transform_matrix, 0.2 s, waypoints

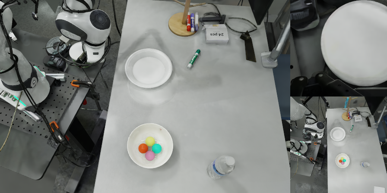R 137 236 88, -39 10 -91, 23 97 0, 88. Camera 604 -292 985, -15 43 -89, 94 34 0
matrix: -0.891 0.226 -0.395 0.137 0.205 0.974 0.095 0.236 0.406 0.004 -0.914 0.088; gripper: 0.088

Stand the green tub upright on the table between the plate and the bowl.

matrix: -0.893 0.226 -0.389 0.151 0.204 0.974 0.098 0.234 0.401 0.008 -0.916 0.118; gripper: 0.083
